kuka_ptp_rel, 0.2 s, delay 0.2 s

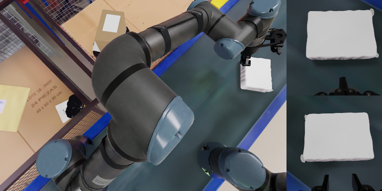R joints -127 -111 -99 -73 111 -121, 407 -653 513, 5 41 -91, 99 -13 -1, 40. L joints -135 -136 -64 -57 73 50, 439 -433 510, -5 -36 -93, -99 13 0, 0. Camera 75 -1 1147, 27 4 -96, 5 -100 -2

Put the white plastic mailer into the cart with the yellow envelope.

R: PTP_REL {A1 -0.10, A2 -0.89, A3 -0.75, A4 1.61, A5 -0.02, A6 -0.11}
R: GRIP(39.0)
L: PTP_REL {A1 -0.09, A2 -0.67, A3 -0.57, A4 1.34, A5 0.03, A6 -0.08}
L: GRIP(0.0)
